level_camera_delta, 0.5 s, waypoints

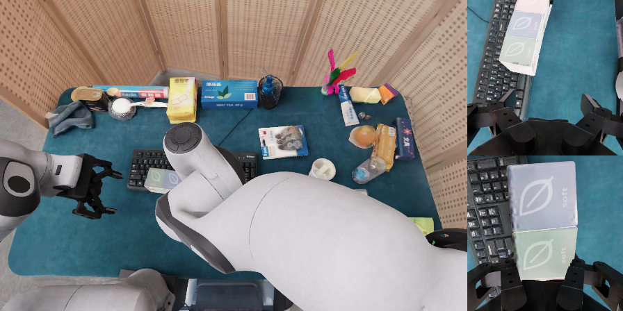R -91 729 200, 0 100 -1, -16 0 -99, 48. L -320 668 165, 45 89 -1, -1 0 -100, 85. Camera 856, -1 92 38, 100 1 0

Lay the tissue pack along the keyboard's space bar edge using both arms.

R465508458500482500460 L500500500
